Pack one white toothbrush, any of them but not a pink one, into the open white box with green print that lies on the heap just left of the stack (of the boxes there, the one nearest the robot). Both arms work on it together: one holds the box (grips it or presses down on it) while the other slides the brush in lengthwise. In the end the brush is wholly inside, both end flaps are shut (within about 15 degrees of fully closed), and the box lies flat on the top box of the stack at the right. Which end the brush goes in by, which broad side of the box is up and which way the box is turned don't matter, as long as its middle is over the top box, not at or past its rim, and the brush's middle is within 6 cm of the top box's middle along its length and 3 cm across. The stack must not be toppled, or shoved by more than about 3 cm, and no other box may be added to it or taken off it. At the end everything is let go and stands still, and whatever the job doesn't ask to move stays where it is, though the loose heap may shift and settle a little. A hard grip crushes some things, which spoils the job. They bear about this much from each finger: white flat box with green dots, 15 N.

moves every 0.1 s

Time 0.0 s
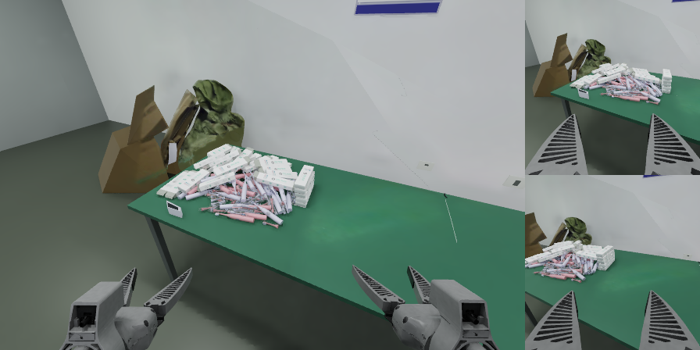C532 R572616328499537593600502500119e553564168 L444616326501538592600498499119e443558165 E500533

B505500498
B510501498
B515501498
B519501497
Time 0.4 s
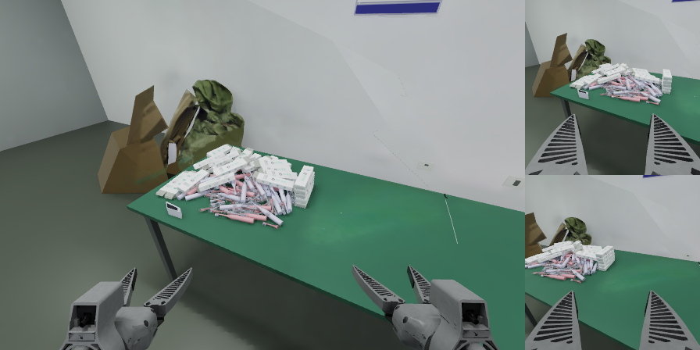C532 R572615329499537593600502500119e553564168 L444616327501538592600498499119e443558165 E500533

B521501497
B522502497
B522502496
B522502496
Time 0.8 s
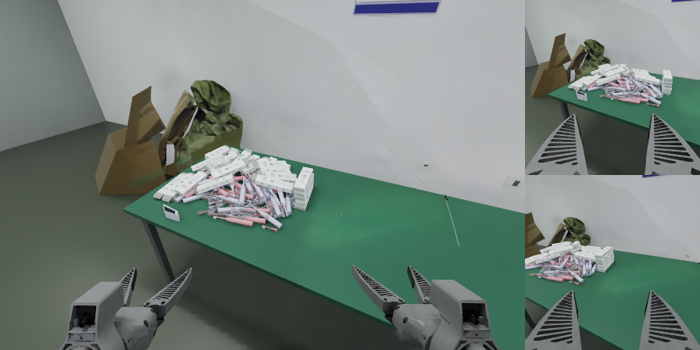C532 R571612328500537593600502499119e550561168 L443613328502538592600498499119e440555166 E500533

B522502496
B522503497
B522503497
B522503497
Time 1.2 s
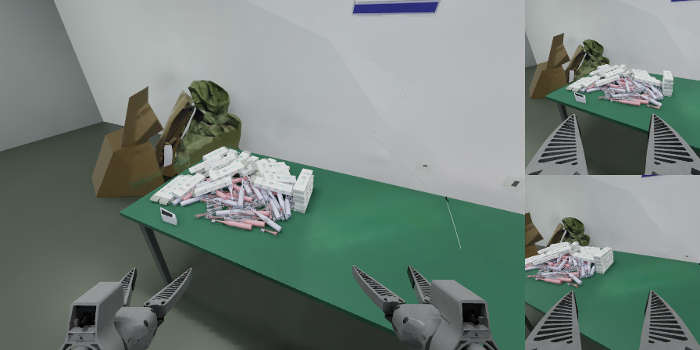C533 R572615328500537593600502499119e551563168 L444615327502538592600498499119e441558166 E500533

B522503497
B522503496
B522502496
B522502496
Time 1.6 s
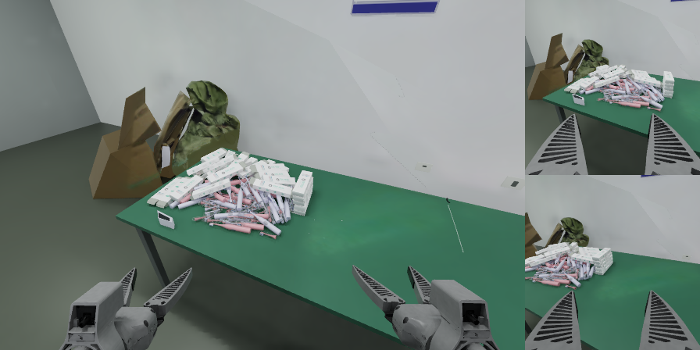C532 R570612324500537593600502499119e550560164 L442612323502538592600498499119e439555161 E500533

B522502497
B522503497
B522503497
B522503497
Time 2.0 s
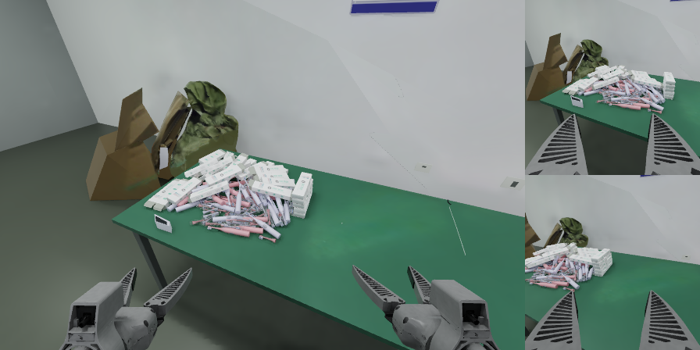C533 R570616325500537593600502499119e550564164 L441616324502538592600498499119e439558162 E500533

B522503497
B522503496
B522502496
B522502496
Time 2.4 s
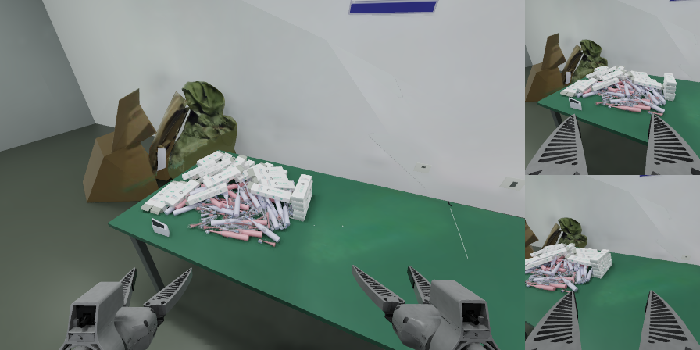C533 R571615327500537593600502499119e551563167 L443615327502538592600498499119e440558165 E500533

B522502497
B522503497
B522503497
B522503496
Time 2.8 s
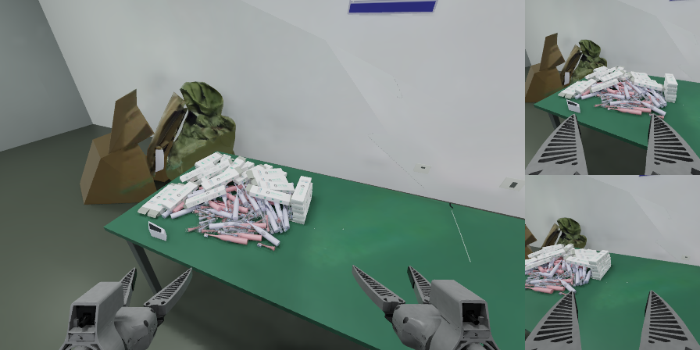C533 R571614327500537593600502499119e551563167 L442615326502538592600498499119e440557165 E500533

B522503496
B522502497
B522502497
B522502497
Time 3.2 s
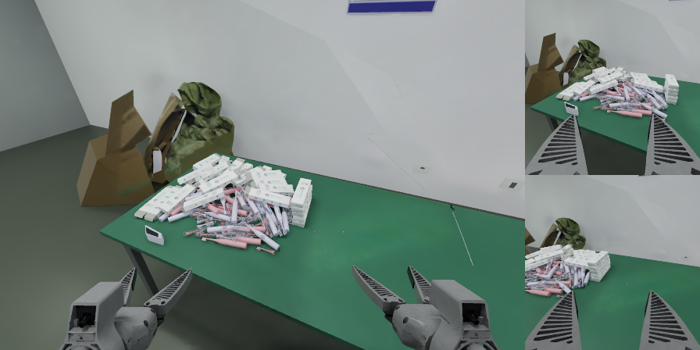C532 R568609326500537593600502499119e547557166 L439609325502538592600498499119e437552164 E500533

B522503496
B522503496
B521503496
B521503497
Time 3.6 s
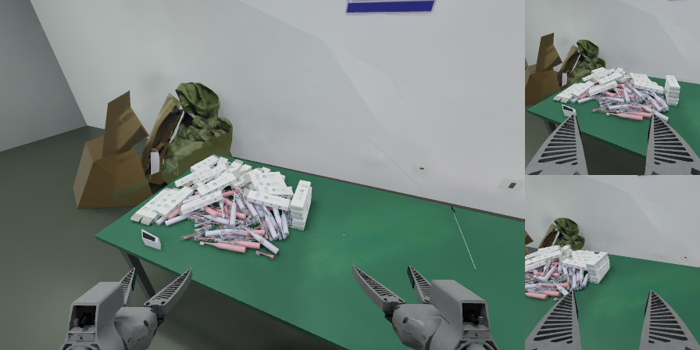C533 R570612325500537593600502499119e550561165 L442613324502538592600498499119e440555163 E500533

B521502497
B522502497
B522502497
B522502496
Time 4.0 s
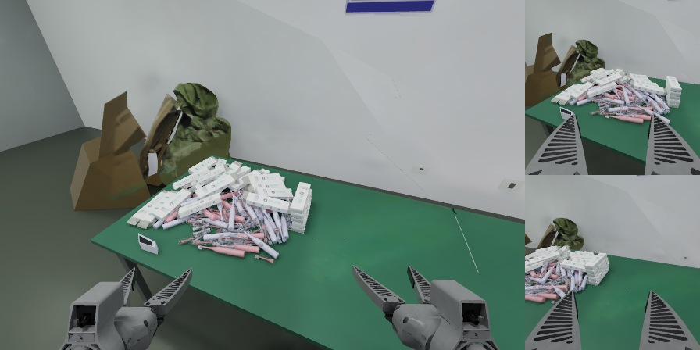C532 R571618326499537593600502500119e552566166 L442618324501538592600498500119e442560162 E500533

B522502496
B522502496
B522503497
B522503497
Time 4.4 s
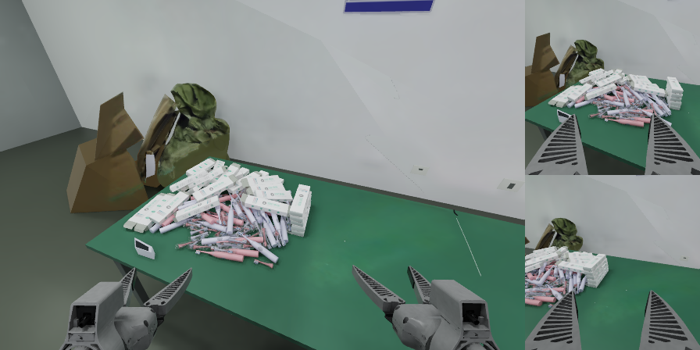C533 R571615328500537593600502499119e551563167 L443615326502538592600498499119e441558165 E500533

B522503497
B522502496
B522502496
B522502497
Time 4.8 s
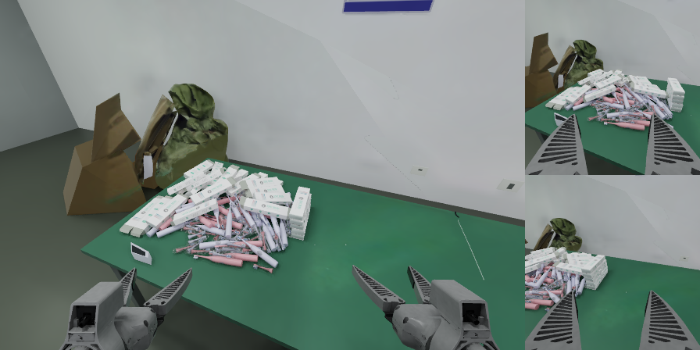C532 R572613328500537593600502499119e552561168 L444613327502538592600498499119e442556166 E500533

B522502497
B522502497
B522502496
B522502497
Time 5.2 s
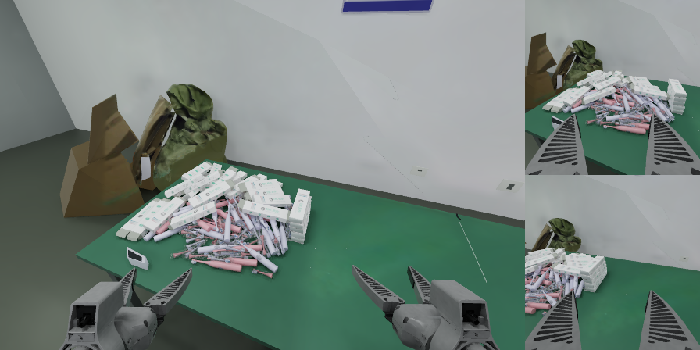C533 R571615326500537593600502499119e551563166 L443615325502538592600498499119e441558163 E500533

B522502497
B522502497
B522502496
B522502496
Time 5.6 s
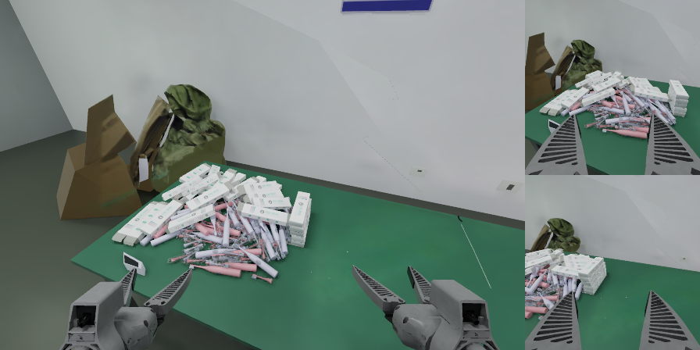C533 R570614326499537593600502500119e551563166 L441615324501538592600498500119e440557163 E500533

B522502496
B522502497
B522502497
B522501497
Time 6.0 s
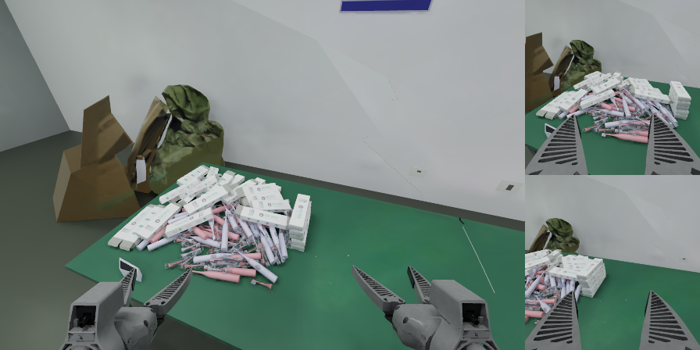C533 R571614326501537593600502498119e548563166 L442615326503538592600498498119e438557165 E500533

B522501496
B522501496
B522501496
B522501497
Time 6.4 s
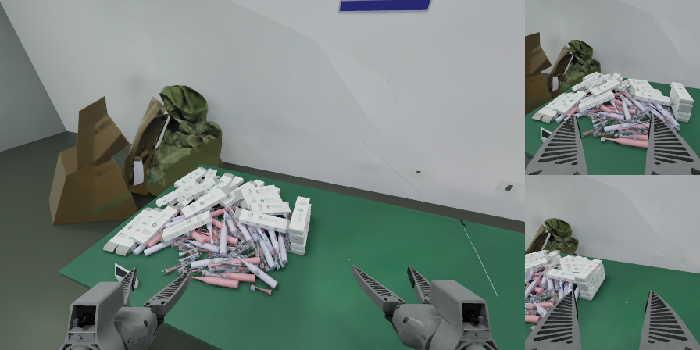C532 R569618326499537593600502500119e550566166 L441618324501538592600498500119e440561163 E500533

B522501497
B522501497
B522500496
B522500496
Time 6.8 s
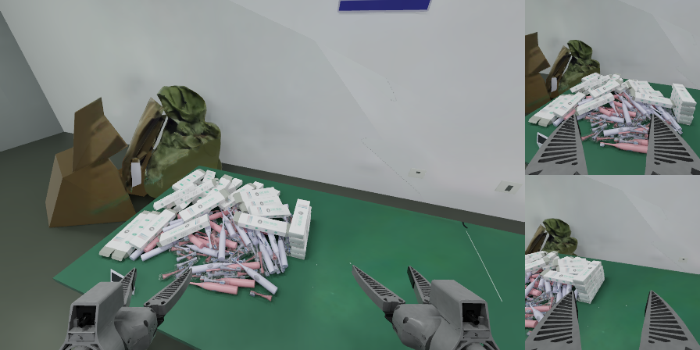C533 R571614326499537593600502500119e552562166 L443614324501538592600498499119e442557163 E500533

B522500497
B522500497
B522500497
B522500496
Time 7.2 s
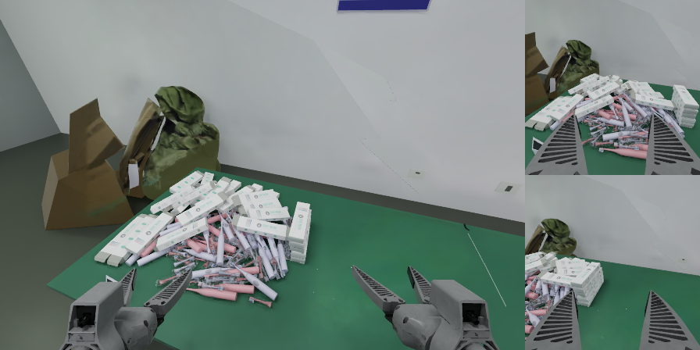C533 R571616324500537593600502499119e550565164 L443617323502538592600498499119e440559162 E500533

B522500496
B522500496
B522500497
B522500497
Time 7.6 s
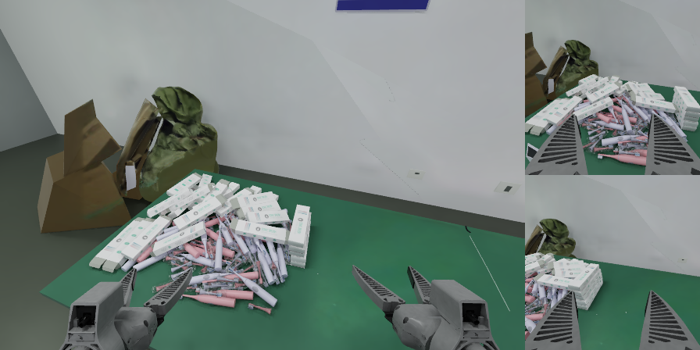C532 R572611324499537593600502500119e552559164 L443611323501538592600498499119e442554161 E500533

B522500497
B522500497
B522500496
B522500496
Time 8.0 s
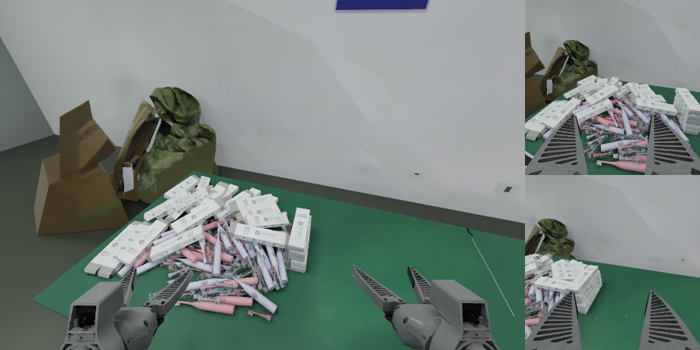C533 R573614325502537593600502498119e550562165 L444614326503538592600498497119e439557165 E500533

B522500496
B522500497
B522500497
B522500497
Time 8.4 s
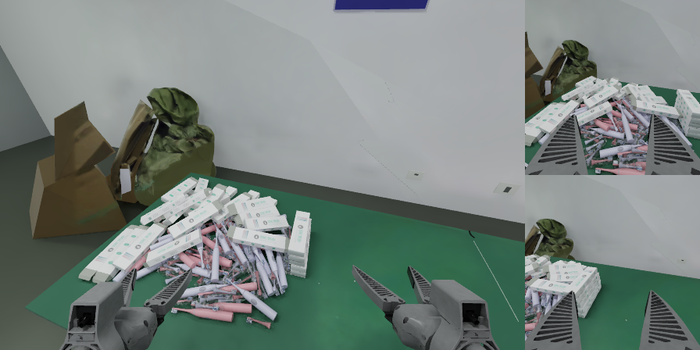C533 R570618324500537593600502499119e550567164 L442619324502538592600498499119e439561162 E500533

B522500497
B522500496
B517500497
B512500498
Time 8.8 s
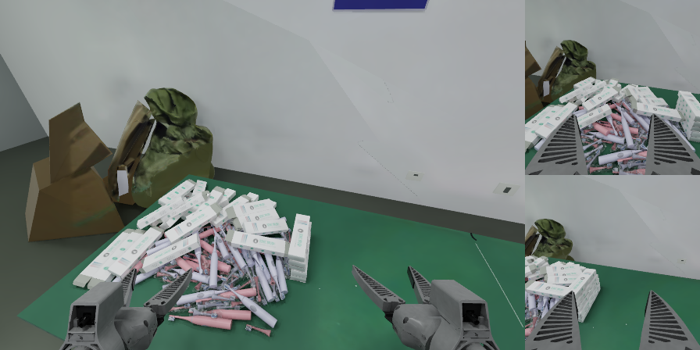C533 R568615325500537593600502499119e548564164 L440616324502538592600498499119e438558162 E500533

B508500499
hold
hold
hold
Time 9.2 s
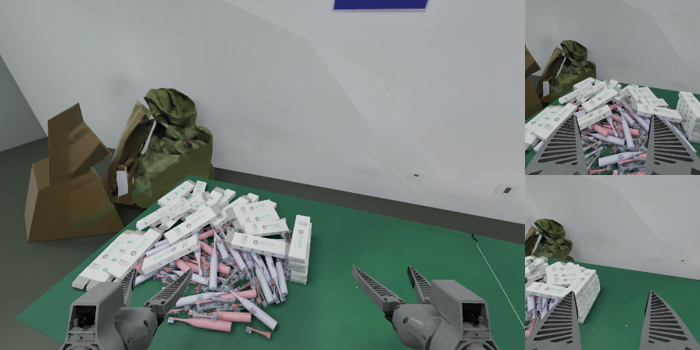C533 R568617323500537593600502499119e548567163 L440617322502538592600498499119e437560160 E500533

hold
hold
R490504512496494498460 L501507506499501500460
R480507522491489496460 L503513510498501500460
R483501520494491498480 L503510509498501500460
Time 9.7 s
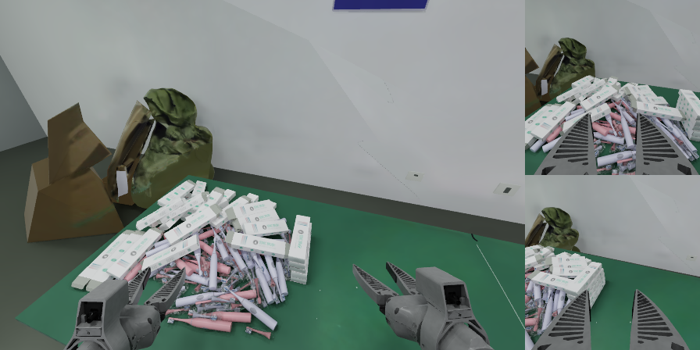C533 R564620327493545589600499508075e554577168 L441620324503540592600498498071e437564162 E500533

R482498522495491498500 L502510509498501500466
R478504526492488496500 L502513512498501501476
R484499522496491497500 L501510509
R485496524496491496500 L501509509498501500500
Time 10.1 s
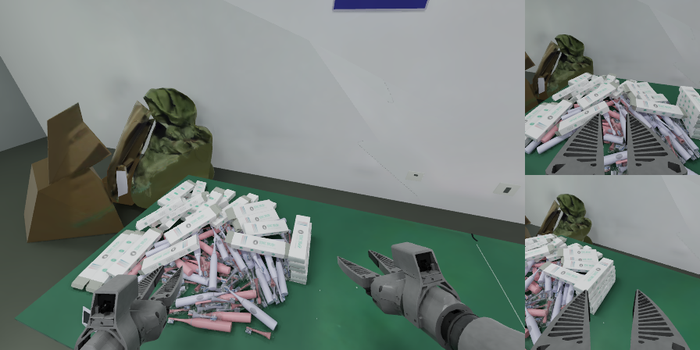C533 R557622334483554583598497521077e564595186 L442624327504542591600498497040e435571166 E500533

R479503525492488496500 L502514511497501500500
R487497522496492496500 L502509509
R488498524498491497500 L503509509498502500500
R490501515496494498500e563498549 L502508506
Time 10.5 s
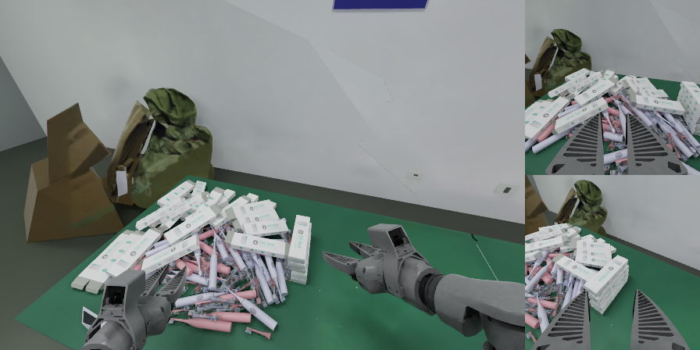C533 R549623341473560576594497535077e576606209 L442628330505545589600498495040e433577169 E500533

R491501519493494495500e587485576 L502509508
R496501514493495495500e579479566 L502508506
R492503521490491493500e582470588 L503511508498501500500e492513512
R487504530488487491500e576461606 L503514510497501500500e491517516
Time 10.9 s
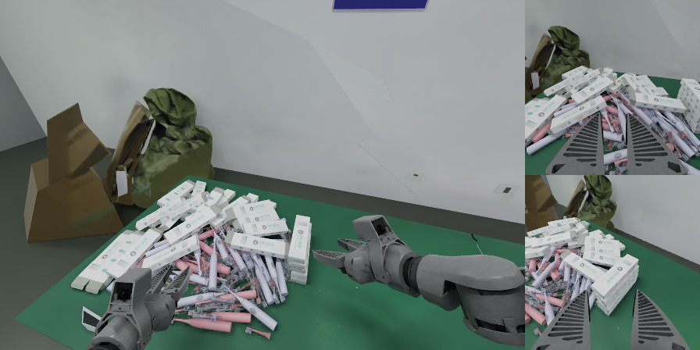C533 R541626345467565568590499544077e594603226 L443632333506547588600498494040e432581173 E500533

R493501528490490491500e562461591 L503509508
R498499535491489489500e548456592 L503510508498500500500
R495500539492488489500e529457589 L504515509497500500500
R502492537498494492500 L503511507
